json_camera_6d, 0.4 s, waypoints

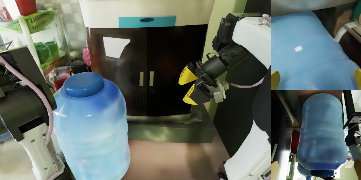R 155 0 536, -66 59 46, -8 55 -83, 94. L -298 75 585, 44 54 72, -1 -80 60, 94. Camera 645, -3 -85 -52
{"right": {"position": [0.155, 0.000, 0.536], "rotation": [0.747, 0.584, 0.318, -0.081, 0.555, -0.828], "gripper": 0.094}, "left": {"position": [-0.298, 0.075, 0.585], "rotation": [-0.897, 0.273, 0.349, -0.009, -0.798, 0.603], "gripper": 0.094}}

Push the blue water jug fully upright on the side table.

{"right": {"position": [0.153, -0.002, 0.530], "rotation": [0.735, 0.595, 0.326, -0.076, 0.549, -0.832], "gripper": 0.094}, "left": {"position": [-0.327, 0.066, 0.581], "rotation": [-0.907, 0.222, 0.357, 0.033, -0.809, 0.587], "gripper": 0.094}}
